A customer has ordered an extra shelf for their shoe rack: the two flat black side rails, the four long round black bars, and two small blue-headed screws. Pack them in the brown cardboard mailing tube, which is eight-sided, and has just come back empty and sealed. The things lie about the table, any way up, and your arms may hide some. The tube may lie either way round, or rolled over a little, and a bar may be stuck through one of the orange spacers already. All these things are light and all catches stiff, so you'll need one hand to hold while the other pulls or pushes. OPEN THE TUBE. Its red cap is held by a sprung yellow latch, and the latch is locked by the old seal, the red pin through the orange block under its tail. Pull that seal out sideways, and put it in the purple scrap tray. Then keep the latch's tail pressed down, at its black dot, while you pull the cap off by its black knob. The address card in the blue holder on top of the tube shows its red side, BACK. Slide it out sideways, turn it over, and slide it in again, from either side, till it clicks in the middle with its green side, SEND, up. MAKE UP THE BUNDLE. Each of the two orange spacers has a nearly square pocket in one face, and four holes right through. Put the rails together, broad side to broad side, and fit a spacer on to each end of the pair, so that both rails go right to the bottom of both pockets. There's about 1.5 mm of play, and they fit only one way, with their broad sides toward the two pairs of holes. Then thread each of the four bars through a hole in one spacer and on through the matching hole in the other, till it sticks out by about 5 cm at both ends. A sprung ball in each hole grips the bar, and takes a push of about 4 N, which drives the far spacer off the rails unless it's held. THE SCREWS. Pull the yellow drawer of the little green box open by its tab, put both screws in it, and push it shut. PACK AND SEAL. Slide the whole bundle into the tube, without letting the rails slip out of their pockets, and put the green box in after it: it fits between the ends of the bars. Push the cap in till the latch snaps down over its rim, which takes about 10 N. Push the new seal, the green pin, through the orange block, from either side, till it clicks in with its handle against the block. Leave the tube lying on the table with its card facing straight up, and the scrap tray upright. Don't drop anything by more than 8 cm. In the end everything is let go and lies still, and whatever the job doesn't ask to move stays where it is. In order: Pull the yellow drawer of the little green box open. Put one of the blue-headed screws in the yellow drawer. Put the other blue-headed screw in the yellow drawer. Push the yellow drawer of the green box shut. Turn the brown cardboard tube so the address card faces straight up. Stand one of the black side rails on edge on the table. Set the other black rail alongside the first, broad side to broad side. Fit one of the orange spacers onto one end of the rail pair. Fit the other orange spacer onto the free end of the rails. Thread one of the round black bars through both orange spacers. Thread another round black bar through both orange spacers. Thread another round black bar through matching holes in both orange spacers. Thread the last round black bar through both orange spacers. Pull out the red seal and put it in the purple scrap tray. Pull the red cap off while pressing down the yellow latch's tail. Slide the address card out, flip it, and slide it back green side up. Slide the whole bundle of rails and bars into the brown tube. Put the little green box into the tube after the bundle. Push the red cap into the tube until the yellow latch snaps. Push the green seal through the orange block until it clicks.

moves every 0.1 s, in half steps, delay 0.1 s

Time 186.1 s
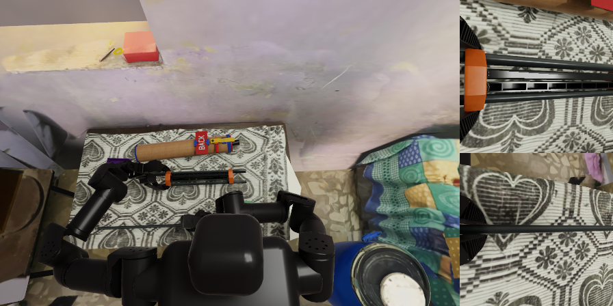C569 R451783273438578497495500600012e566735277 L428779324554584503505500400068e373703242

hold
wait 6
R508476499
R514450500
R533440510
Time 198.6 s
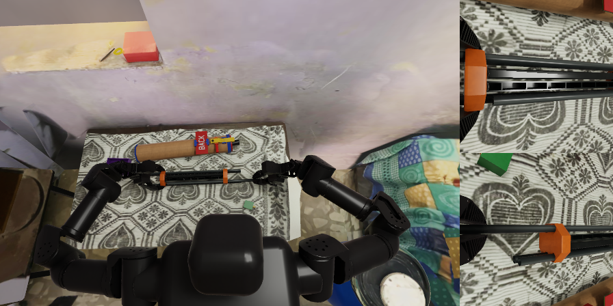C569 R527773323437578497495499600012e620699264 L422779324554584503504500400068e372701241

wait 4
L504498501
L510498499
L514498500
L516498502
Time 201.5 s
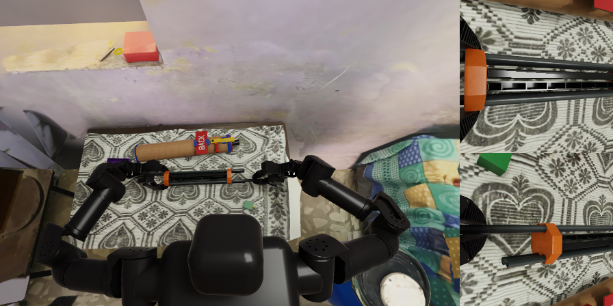C569 R526773323437578498495499600012e620699264 L426779324554584502505500400068e372702242

L510500501
L508500501
L506502501
hold
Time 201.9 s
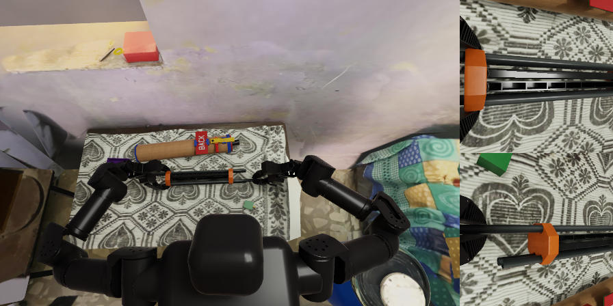C569 R526773323437578498495499600012e620699264 L428779324554584502505500400068e373703242

hold
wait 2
R494500501
R490500501
R486500500
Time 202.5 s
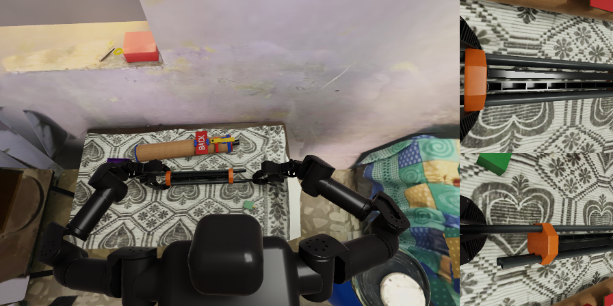C569 R526773323437578497495499600011e620700264 L428779324554584503505500400068e373703242

R484498498
R484500498
R486500498
R486500498
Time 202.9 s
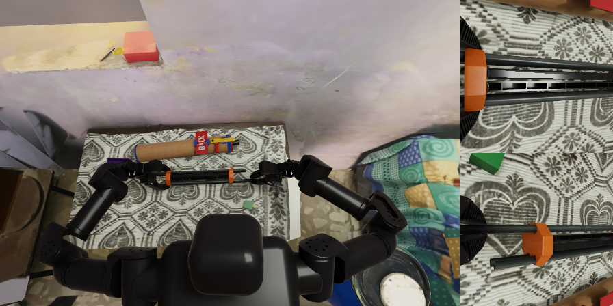C569 R523773323437578497495499600012e619701265 L428779324554584503505500400068e373703242

R486500498
R486500498
R486500500
R486500500
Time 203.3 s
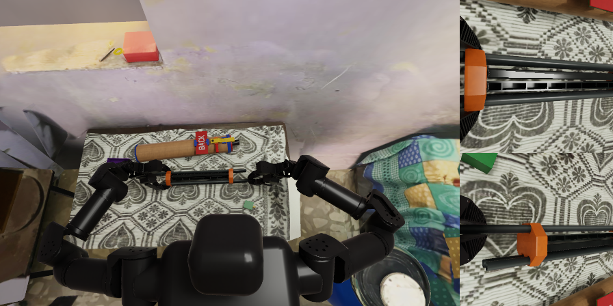C569 R521773323437578497495499600012e618702266 L428779324554584503505500400068e373703242

R486500498
R486500498
R486500498
R486500500
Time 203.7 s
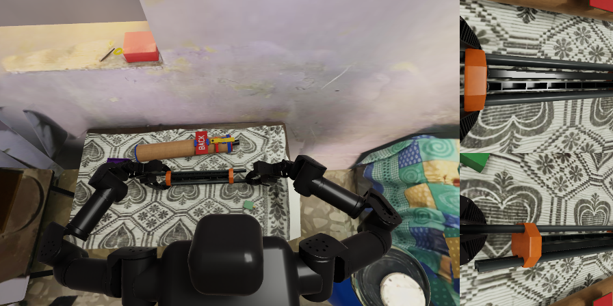C569 R518773322437578497495499600012e617704267 L428779324554584503505500400068e373703242

R486500500
R486500498
R486500498
R486500498
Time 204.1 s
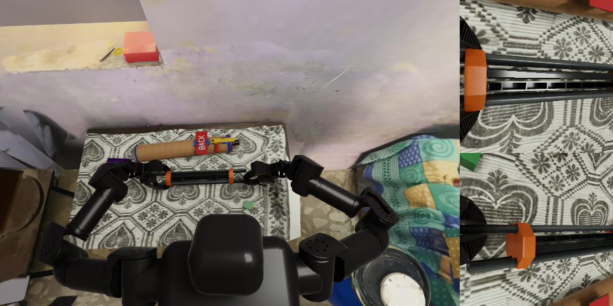C569 R516773322437578497495499600012e615705268 L428779324554584503505500400068e373703242

R486500500
R486500500
R486500500
R488500498
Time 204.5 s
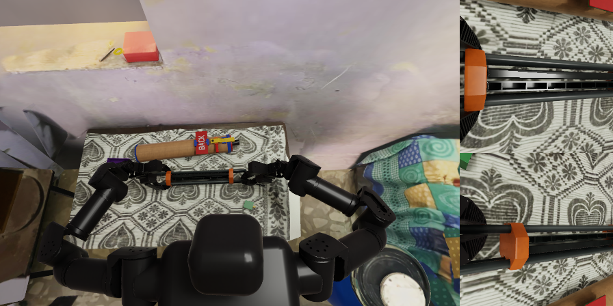C569 R513773322437578497495499600012e614706269 L428779324554584503505500400068e373703242

R488500498
R492500499500500500514
R496500499500500500511
R498500500500500500508
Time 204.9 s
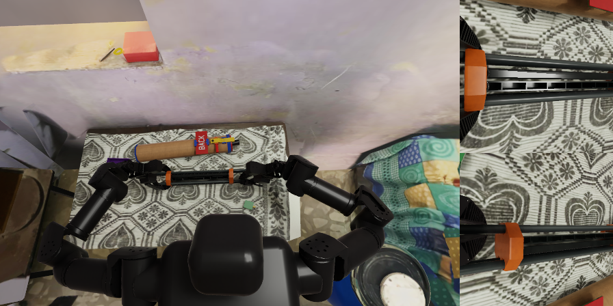C569 R511773322437578497495499600015e613707270 L428779324554584503505500400068e373703242

hold
hold
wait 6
R518484502
R536468503 L500502500
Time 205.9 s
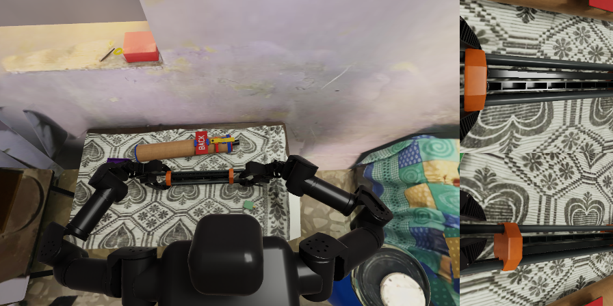C569 R512773321437577497495500600021e614705270 L428779324554584502505500400068e373703242

R534444519502500500540 L500502500500500500521
R519430527502498500540 L500502500500500500521
R496452562502498500540 L484478500500498502518
R483480593502498500540 L468456498500498502509
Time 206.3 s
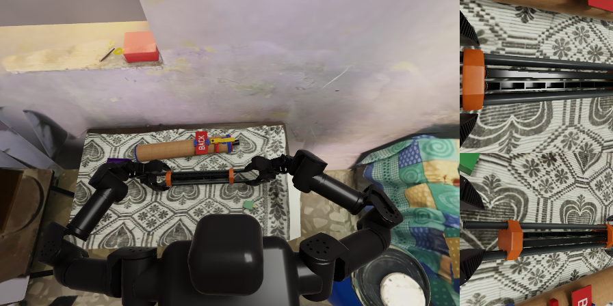C569 R516762327437577496493499600059e614702273 L429778324554584502505500400087e372702242

R474496603500498500536 L475448507502490502500
R476500602500498500524 L496456512500480502500
R474500603500498500512e429524559 L526470516500472502500
R476502604e424520558 L543482522500466502500
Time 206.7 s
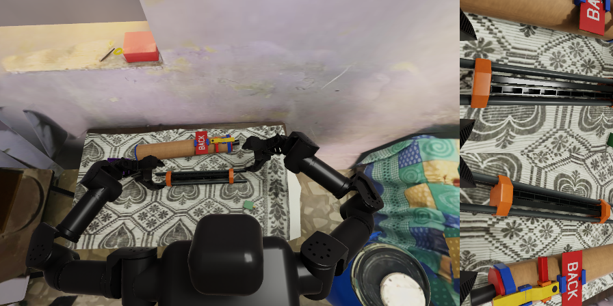C569 R510762348438578494491500600095e602705285 L427769327552585510519500402089e370697241

R475498597500498502500 L554486519498464500500
R481496594 L556484522500464500500
R486506571 L553482525502464502500
R491512553498500500500 L555482526500464500500
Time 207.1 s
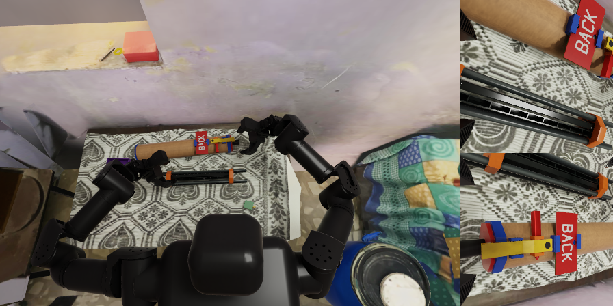C569 R505761366437577494490499599095e589707294 L437768331547585523546499411089e374704244

R496518530 L557480526500464500500
R500520516 L555480528502464500500e571592544
R501514504 L557478528502464498500
R502506500 L555480528500462498500
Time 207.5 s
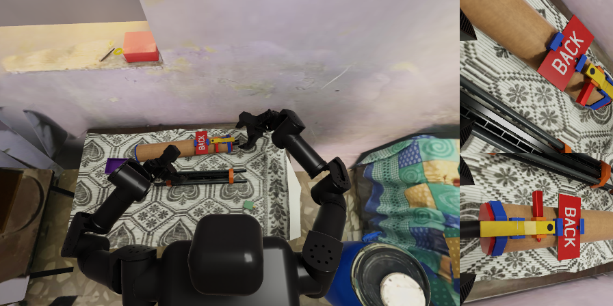C569 R504764370437577493489500599095e583707297 L448765336538586534568499427089e384717252

L553478527500462500460
L546478534500454502460e537500568
L562476533498448502460e545504567
L568472535496440501464e544502566
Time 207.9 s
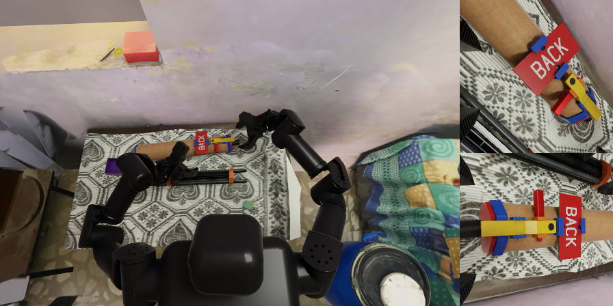C569 R504764370437577493489500599095e583707297 L457763340533584542579500439053e392722260

L568472535494434501479e548500565
L564478533489432505488e554504564
L563486525487434506500e562508561
L562492520489442505500e567510555
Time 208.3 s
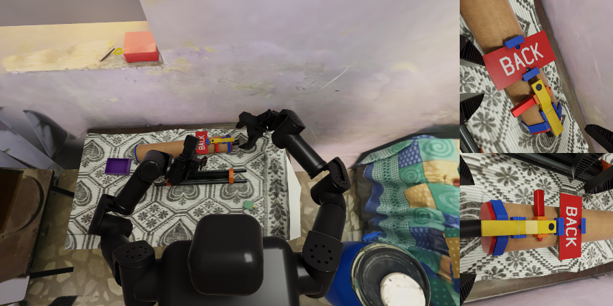C569 R505764370437577493489500599095e583707297 L468758347516585551596499473033e399722269

L560494516494456503500
L552492519498464502500
L540490519499472504500
L528492518499476506500e504408573
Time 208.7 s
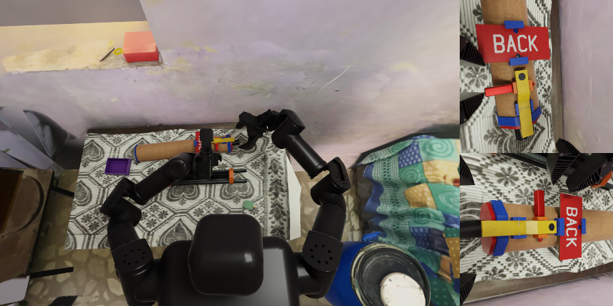C569 R505765370437577493489500599095e583707297 L481757350502587549600497501032e406716281

L516494516501482506500
L512494514503488504500
L505498505
hold
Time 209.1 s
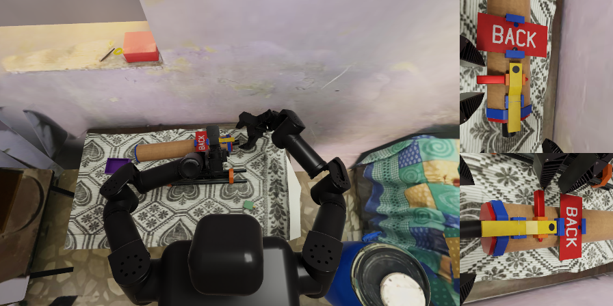C569 R505765370437577493489500599095e583707297 L484756352496587550599499511032e407706289

hold
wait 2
R488516498 L497514508
R476530497500498500500 L496528516
R469538494 L497536520
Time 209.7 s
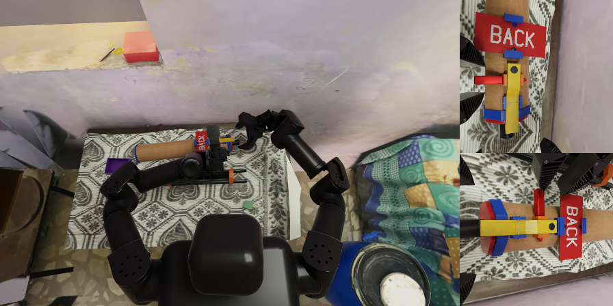C569 R502767369437577493488500599095e581708298 L483758354495586550599500511032e408705290

R470540496 L500538518e507486511
R470540496 L500530514e504480513
R470540496500498500500 L498518514
R476532497 L501508506
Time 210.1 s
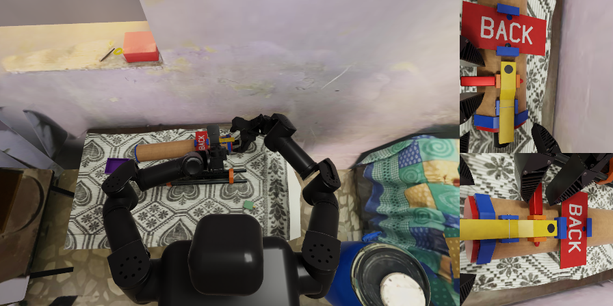C569 R497774369437577492488500599095e576710298 L483764357495587550599500511032e408704291

R484526498
R492514499500500500473 L502500500500498500468e501484508
R496506499500500500473 L502500500500498500468e501484508
R500500502500500500477 L504498501500502500477
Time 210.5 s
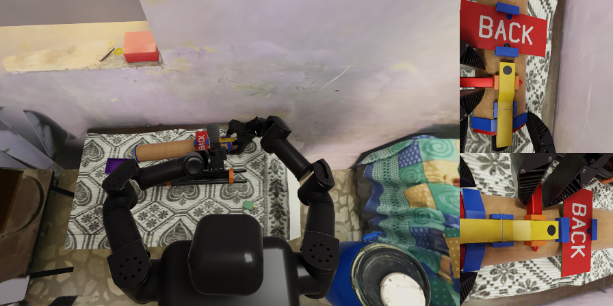C569 R494778368437577492487500599084e572712298 L482764357494587549599500513012e408702292

R500500500500500500485 L504498501500502498489
R500500500500500500485 L504498501500502498489
R500500500500500500485 L504500501500500500489
hold
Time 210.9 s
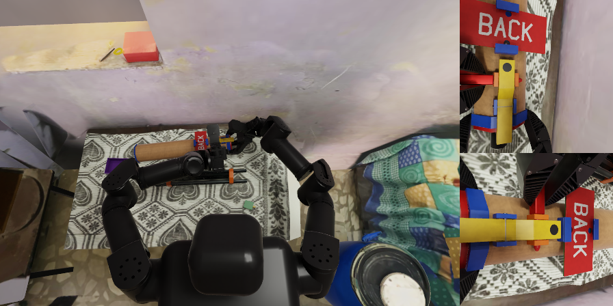C569 R494778368437577492487500599084e572712298 L482764357494587549599500512012e408702292

L504498501
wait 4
L502500498
L503500496
L504500488
L504500482e492484503
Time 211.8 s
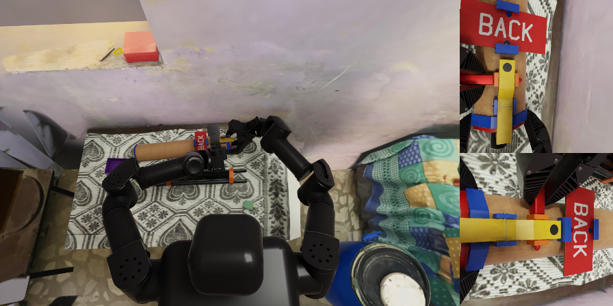C569 R494778368437577492487500599084e572712298 L483764357493587549599500513012e408701293

L505500480e492480503
L505500478
L505500478
L505500478
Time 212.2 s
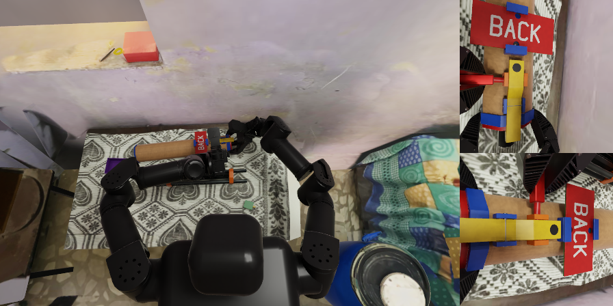C569 R494778368437577491487500599084e572712298 L483764353494587549599500513012e408699293

L505502478e494484503
R501500504 L507502475e493480505
R503500506 L508500473
R505500511 L510500471
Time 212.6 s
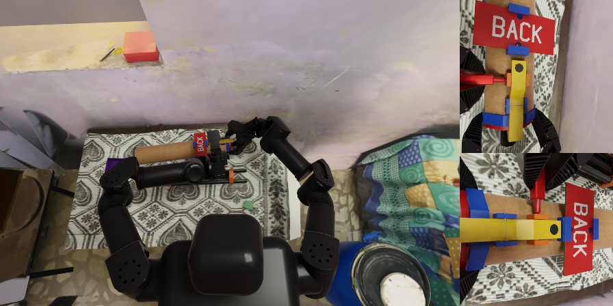C569 R493778367437577490485501599084e572712298 L483764351492586550599500514013e407697293

R505500511 L512502471
R503500506 L507502479e497482506
R501500504 L504504482e497476508
R501500504 L502500488
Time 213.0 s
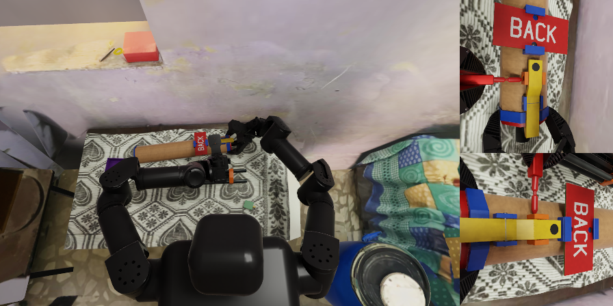C569 R494778367437577491486501599084e572712298 L484764346494587549599500513012e407696294

R501498504 L502500486
R501498504 L502500486
R501500504 L499502492e499482506
R501500504 L499504496e499482506
